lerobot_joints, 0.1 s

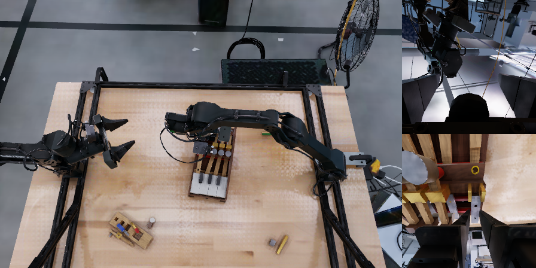R joints -7 138 129 -80 20 -89, 123 -6 95, 34 -5 -94, 15 99 0, 16. L joints -2 1 1 5 -26 -6, 62 234 212, 40 -91 9, 91 38 -16, 80. Camera -321 20 1040, 42 -1 -91, 1 -100 2
{"right_j1.pos": -7.0, "right_j2.pos": 138.4, "right_j3.pos": 128.7, "right_j4.pos": -80.5, "right_j5.pos": 19.5, "right_j6.pos": -89.4, "right_grip.pos": 20, "left_j1.pos": -2.0, "left_j2.pos": 0.8, "left_j3.pos": 0.8, "left_j4.pos": 5.4, "left_j5.pos": -26.0, "left_j6.pos": -6.3, "left_grip.pos": 100}

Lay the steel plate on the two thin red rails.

{"right_j1.pos": -7.1, "right_j2.pos": 137.7, "right_j3.pos": 127.0, "right_j4.pos": -79.5, "right_j5.pos": 19.5, "right_j6.pos": -89.7, "right_grip.pos": 0, "left_j1.pos": -2.0, "left_j2.pos": 0.8, "left_j3.pos": 0.8, "left_j4.pos": 5.4, "left_j5.pos": -26.0, "left_j6.pos": -6.3, "left_grip.pos": 100}
